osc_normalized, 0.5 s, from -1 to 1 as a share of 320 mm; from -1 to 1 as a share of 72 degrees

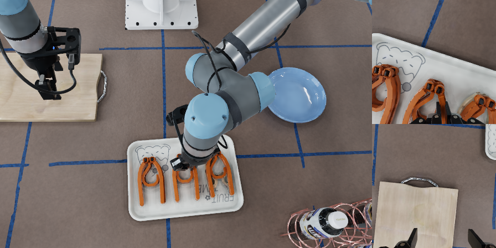R 416 -284 127, 0 0 -100, 100 4 0, 87. L 627 67 34, 0 0 -100, -35 94 0, 11. Camera 857 -12 814, -41 8 -91, 7 100 6

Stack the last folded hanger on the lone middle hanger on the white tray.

[0.000, 0.000, 0.000, 0.000, 0.000, 0.000, -1.00, -0.001, -0.002, -0.001, 0.000, 0.000, 0.002, 0.42]
